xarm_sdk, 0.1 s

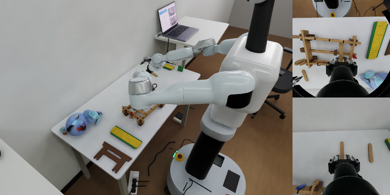R 703 -207 46, 50 -3 -87, -6 -100 0, 38. L 549 102 59, 24 -1 -97, 4 100 0, 23. Camera -2 800 962, 41 -62 -67, -84 -55 0
right.set_servo_cartesian([703.2, -206.8, 46.4, 179.8, -29.8, -3.5])
right.set_gripper_position(384)
left.set_servo_cartesian([548.9, 101.7, 59.3, 179.9, 14.2, 177.8])
left.set_gripper_position(238)

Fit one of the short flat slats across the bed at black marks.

right.set_servo_cartesian([703.0, -206.6, 46.5, 179.8, -29.8, -3.6])
right.set_gripper_position(391)
left.set_servo_cartesian([548.9, 101.5, 58.3, 179.9, 14.1, 173.9])
left.set_gripper_position(0)
